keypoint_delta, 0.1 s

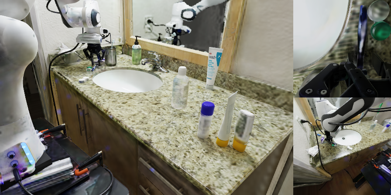R -301 353 1200, 0 100 6, -99 0 10, 38. Camera 377, 1 43 90, 100 -2 0

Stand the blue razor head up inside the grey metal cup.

R502506503507500508498500507
